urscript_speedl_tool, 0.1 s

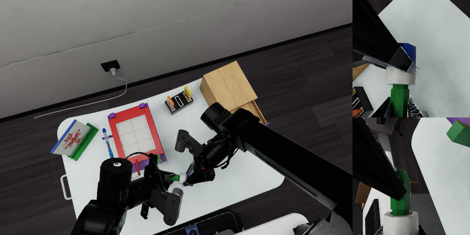R 38 629 -22, -64 42 -64, 9 87 49, 28. L -9 623 -18, 70 67 26, -17 50 -85, 17. Camera 807, 1 97 23, 100 -1 0

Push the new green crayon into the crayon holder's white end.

speedl(in_tool([-0.011, -0.003, -0.001, 0.04, -0.01, 0.02]), a=5) # right
rq_move(208) # right
speedl(in_tool([0.027, 0.000, 0.010, -0.01, 0.04, 0.00]), a=5) # left
rq_move(248) # left
